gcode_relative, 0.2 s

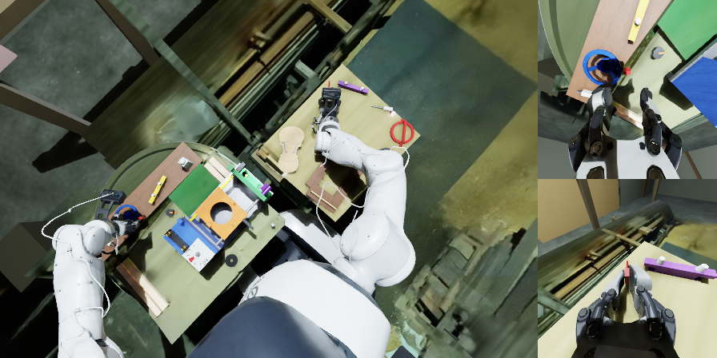R 373 -689 47, 60 -77 -21, -78 -62 4, 7. L 550 219 167, 8 -12 -99, -79 -61 1, 44. Camera 231 -151 1132, 7 -8 -99, -73 -68 0

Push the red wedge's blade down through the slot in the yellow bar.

T1 G91 G1 X11.6 Y8.6 Z22.5 A2.2 B-0.2 C1.6 S0.0
T2 G91 G1 X0.0 Y0.0 Z0.0 A0.0 B0.0 C0.0 S42.1
